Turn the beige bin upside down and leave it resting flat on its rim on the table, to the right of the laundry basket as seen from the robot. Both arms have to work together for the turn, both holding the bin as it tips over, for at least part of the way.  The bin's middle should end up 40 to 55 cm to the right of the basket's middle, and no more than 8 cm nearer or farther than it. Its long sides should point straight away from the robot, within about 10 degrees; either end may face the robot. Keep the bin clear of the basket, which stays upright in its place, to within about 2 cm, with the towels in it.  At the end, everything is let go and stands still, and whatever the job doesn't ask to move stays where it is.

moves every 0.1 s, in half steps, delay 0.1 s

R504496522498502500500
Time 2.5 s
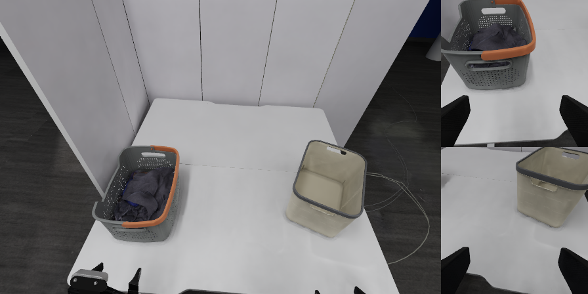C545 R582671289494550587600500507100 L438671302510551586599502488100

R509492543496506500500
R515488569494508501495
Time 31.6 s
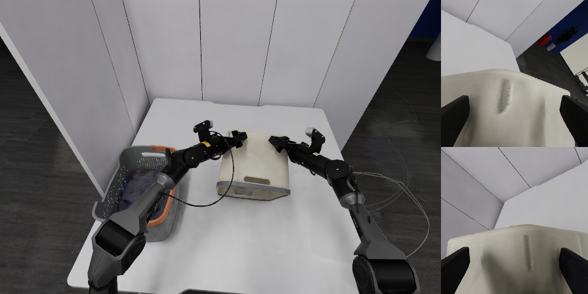C545 R558642397451531581572568518100 L518639400565531570567433467101

R421468458499476510500 L557486452495514492500
R421470458499476510500 L557486452495514492500
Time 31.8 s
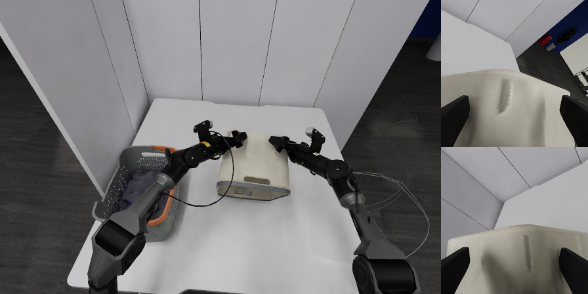C545 R558642397451531581572568518100 L518639400565531570567433467101

R421468458499476510500 L557486452495514492500
R421468458499476510500 L557486452495514492500
R421470458499476510500 L557486452495514492500
R421470458499476510500 L557486452495514492500
R419482442493476511500 L557498436491514491500
R418494426489476511500 L556510420485514492500
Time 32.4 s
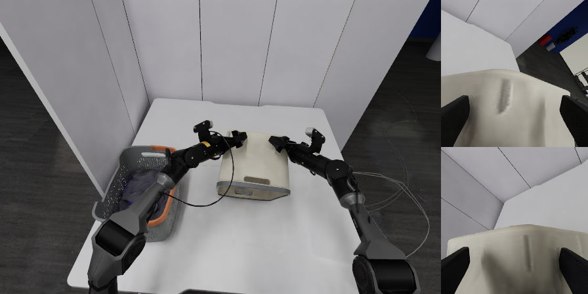C545 R558642396451531581572568518100 L518640399565531570567433468101

R417496398483476512500 L553512392479514492500
R417498382477476512500 L553514372475516495500
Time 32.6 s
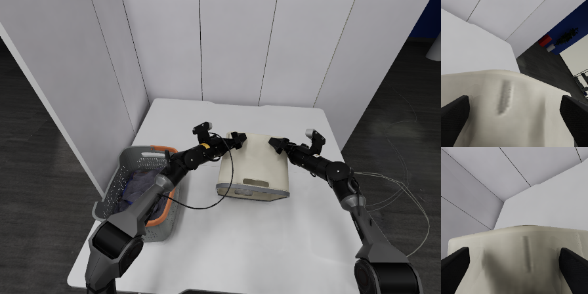C545 R558641392451532581571568517100 L517639396564531570566432469101

R419502380475478513500 L554516366471516495500
R420508376473478513500 L556522363469516495500
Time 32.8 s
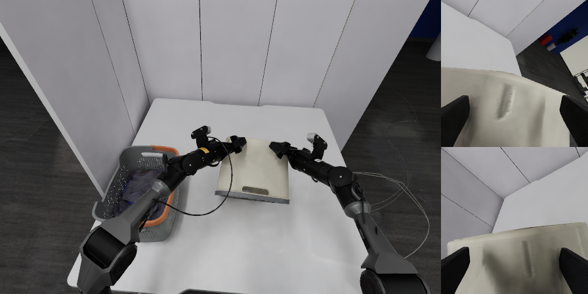C545 R557642386451535580571569513100 L517640389564533569566430472101

R422512370471476513500 L556528361467516495500
R424512371469476515500 L554530366468516497500
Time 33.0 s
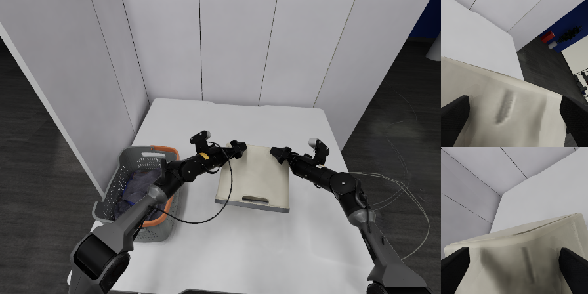C545 R557643379452538579571570510100 L517640383564536567566429475101

R430518371469476515500 L556536365468516497500
R434524370469476513500 L558542365468516497500
